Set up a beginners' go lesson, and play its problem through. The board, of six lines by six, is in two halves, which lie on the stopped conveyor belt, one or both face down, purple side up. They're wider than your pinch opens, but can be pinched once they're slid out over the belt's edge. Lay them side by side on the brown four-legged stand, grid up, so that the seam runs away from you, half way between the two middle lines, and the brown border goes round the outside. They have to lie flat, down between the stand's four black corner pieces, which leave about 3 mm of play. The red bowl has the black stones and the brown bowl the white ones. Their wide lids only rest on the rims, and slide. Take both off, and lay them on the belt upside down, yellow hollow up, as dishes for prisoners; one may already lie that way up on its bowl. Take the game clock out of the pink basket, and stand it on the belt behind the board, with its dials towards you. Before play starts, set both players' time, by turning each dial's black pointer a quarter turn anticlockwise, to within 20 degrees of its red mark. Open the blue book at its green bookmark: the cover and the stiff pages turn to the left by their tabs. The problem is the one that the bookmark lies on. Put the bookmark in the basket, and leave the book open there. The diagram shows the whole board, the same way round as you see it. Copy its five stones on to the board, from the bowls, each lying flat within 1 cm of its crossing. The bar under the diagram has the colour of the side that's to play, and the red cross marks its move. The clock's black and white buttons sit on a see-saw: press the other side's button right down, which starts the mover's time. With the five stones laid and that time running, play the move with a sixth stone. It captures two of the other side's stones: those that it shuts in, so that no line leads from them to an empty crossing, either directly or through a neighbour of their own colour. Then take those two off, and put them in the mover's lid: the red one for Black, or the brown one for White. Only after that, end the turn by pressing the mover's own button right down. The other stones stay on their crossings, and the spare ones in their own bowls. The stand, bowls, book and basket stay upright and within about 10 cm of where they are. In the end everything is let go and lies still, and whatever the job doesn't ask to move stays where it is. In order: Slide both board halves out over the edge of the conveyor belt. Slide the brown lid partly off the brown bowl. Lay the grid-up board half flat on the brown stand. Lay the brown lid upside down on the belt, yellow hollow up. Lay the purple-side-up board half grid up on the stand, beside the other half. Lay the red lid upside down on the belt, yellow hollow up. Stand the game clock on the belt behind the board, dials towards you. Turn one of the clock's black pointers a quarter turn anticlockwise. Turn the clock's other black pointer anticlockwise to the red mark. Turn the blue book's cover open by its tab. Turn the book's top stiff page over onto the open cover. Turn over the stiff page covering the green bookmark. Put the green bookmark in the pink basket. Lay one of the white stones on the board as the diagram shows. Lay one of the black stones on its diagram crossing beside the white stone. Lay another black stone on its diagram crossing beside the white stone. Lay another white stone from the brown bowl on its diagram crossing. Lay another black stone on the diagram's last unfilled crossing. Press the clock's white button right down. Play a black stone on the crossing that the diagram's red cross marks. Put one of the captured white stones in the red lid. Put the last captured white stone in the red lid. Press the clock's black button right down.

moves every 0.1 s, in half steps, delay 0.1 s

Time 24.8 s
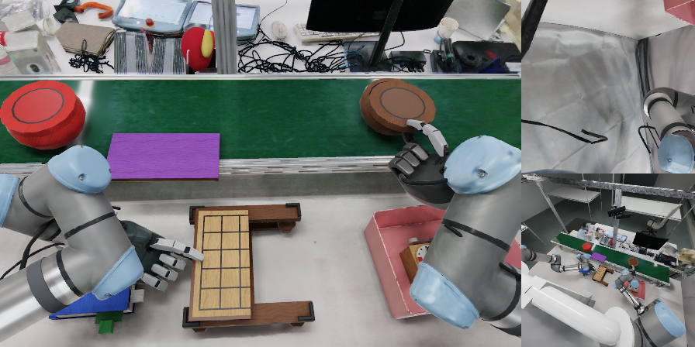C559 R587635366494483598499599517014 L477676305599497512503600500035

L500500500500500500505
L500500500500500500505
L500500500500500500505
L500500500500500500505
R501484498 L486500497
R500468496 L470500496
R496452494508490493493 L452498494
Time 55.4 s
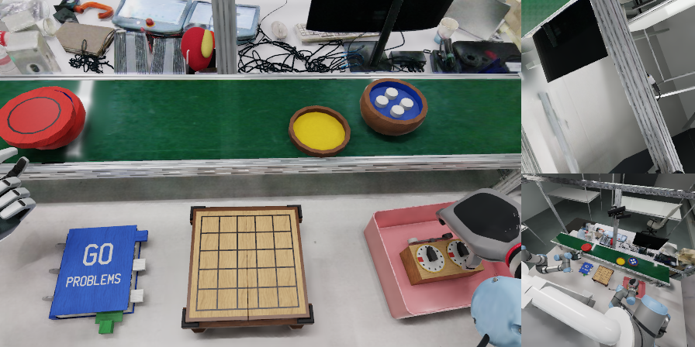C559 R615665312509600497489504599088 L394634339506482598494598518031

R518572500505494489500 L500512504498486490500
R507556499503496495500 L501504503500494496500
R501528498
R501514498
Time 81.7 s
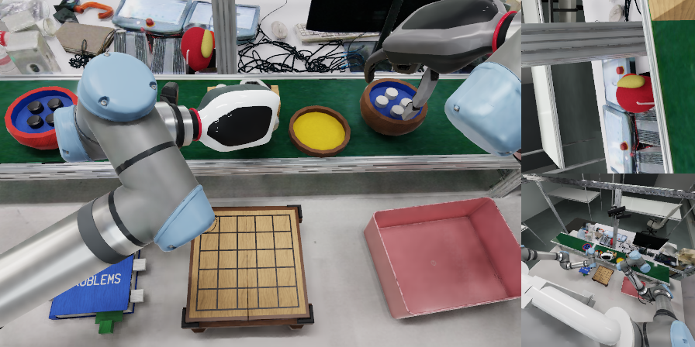C559 R566609362477596488453500588089 L500637374498582558599496509074

L475500501
L476502499
L478506500
L482506500
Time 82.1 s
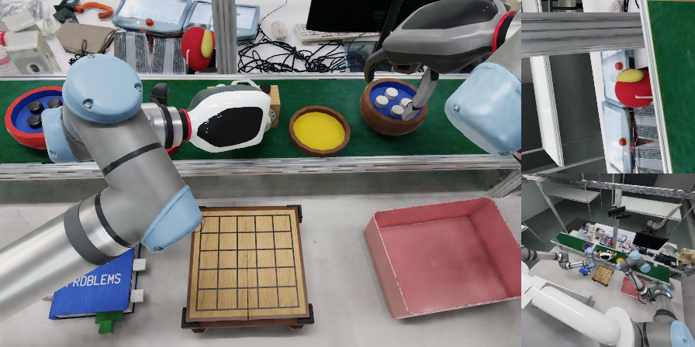C559 R566609362477596488453500588089 L496637374497582558599496510074

L486506502
L487506500
L486506502
L487506500
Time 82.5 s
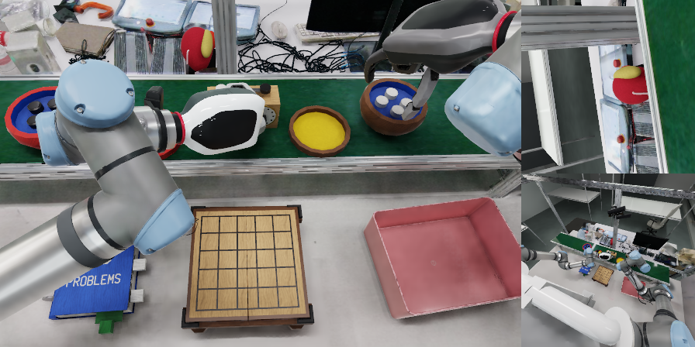C559 R566609362477596488453500588089 L494639374497582558599496510074

L486502502
L487500500
L487498500
L488496501
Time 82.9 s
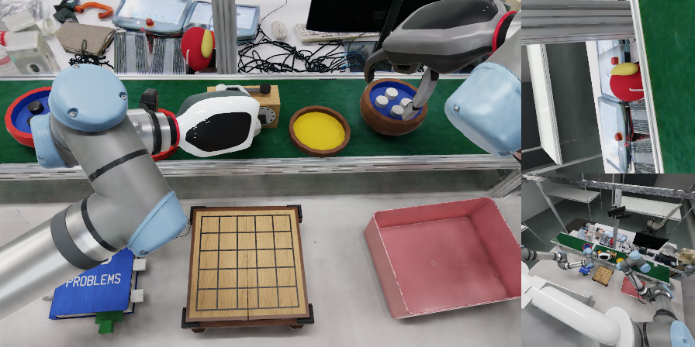C559 R566609362477596488453500588089 L491641373497582557599497510074

L492496503
L496494503
L499494502
L499494502
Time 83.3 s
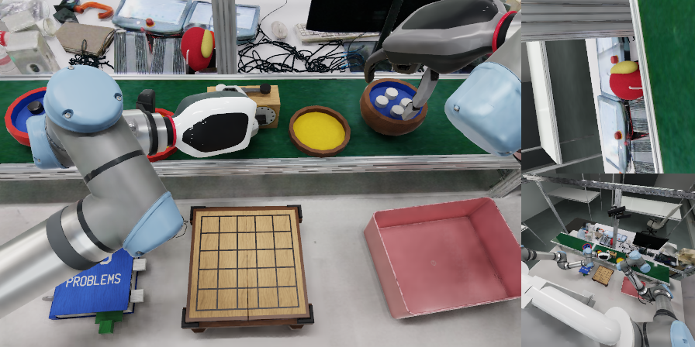C559 R566609362477596488453500588089 L490640373497582558599496510074

L499496502
L499496502
L499496502
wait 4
L500492491
L499484484
L498462472
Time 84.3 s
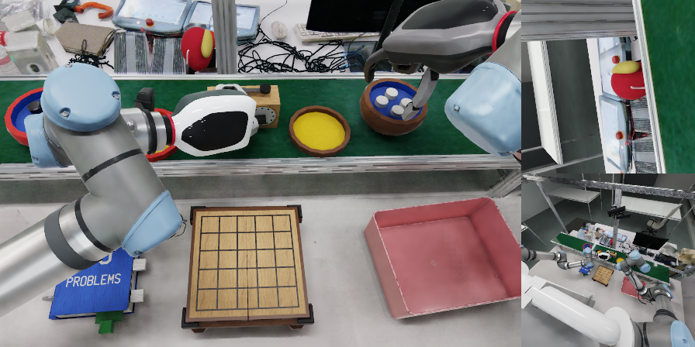C559 R566609362477596488453500588089 L490639373498582558599496510074

L499448466
L497436461496500503500
L494436463495500502500
L476472459486498506500
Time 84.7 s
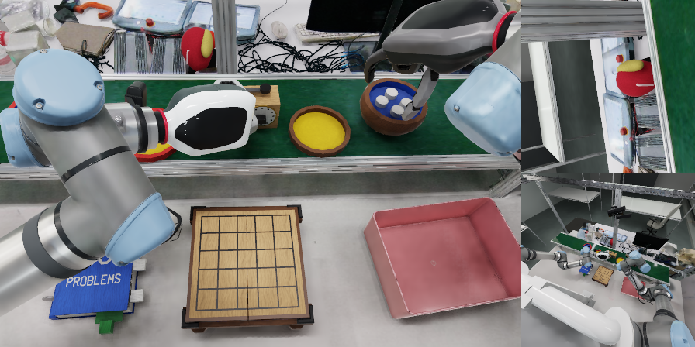C559 R566609362477596488453500588089 L489630367497582557599497510074

L458508454479496510500
L432550444470494516500
L419568435464492518500
L406584428459490520500
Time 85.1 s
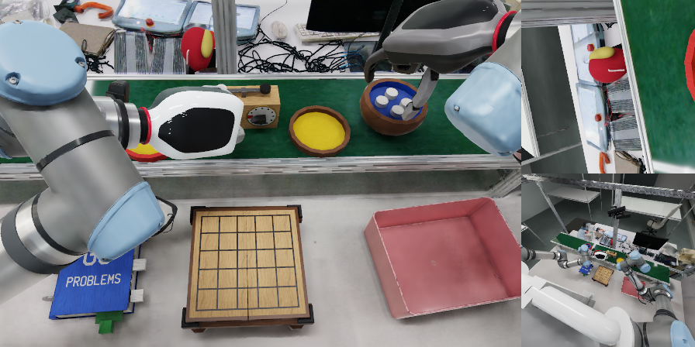C559 R566609362477596488453500588089 L481632358489589544599506512074

L404586428458490521500
L402590428458492521500
L403590427458492521500
L400590428456490521500
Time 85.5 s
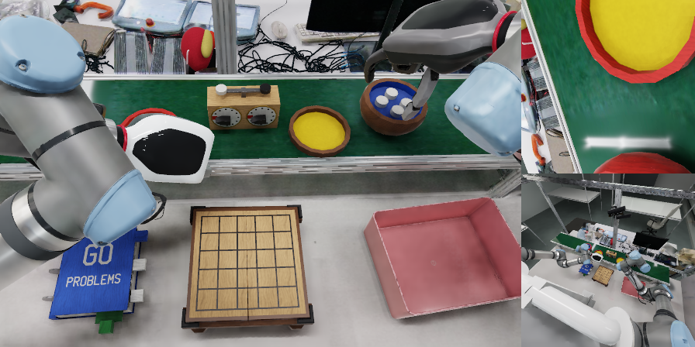C559 R566609362477596488453500588089 L464648344476595519597522514074

L402588428455490522500
L403588429458490521496
L406588428460492522500
L428590446470494516500
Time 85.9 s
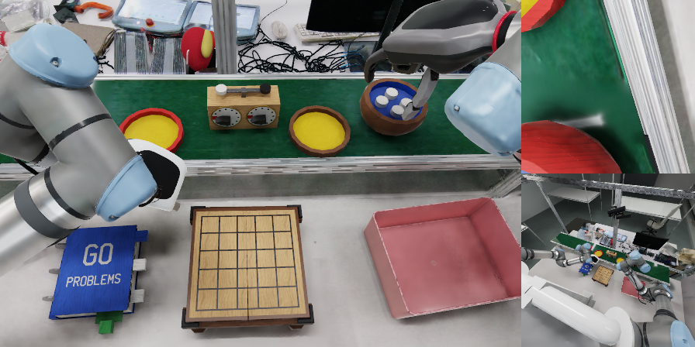C559 R566609362477596488453500588089 L446664331463592491592538511070

L452592462477496511500
L481574484489498504500
L495556488495498502500
L502528496
